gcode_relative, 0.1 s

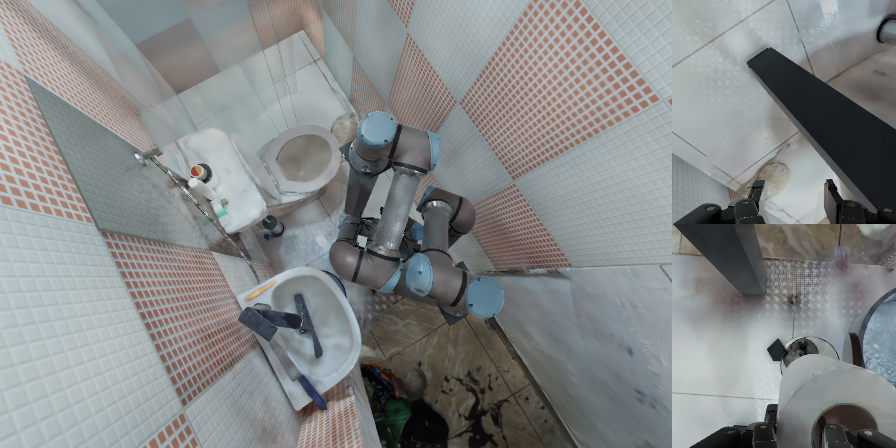R 140 24 558, 0 0 -100, 100 5 0, 30. L -100 -153 494, 7 -67 -73, 80 -40 45, 50. Camera 332 32 2267, -8 -14 -99, -86 51 0

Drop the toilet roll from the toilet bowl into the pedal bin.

T1 G91 G1 X0.7 Y0.4 Z-29.2 A0.0 B0.0 C0.0 S0.0
T2 G91 G1 X0.0 Y0.0 Z0.0 A0.0 B0.0 C0.0 S49.6
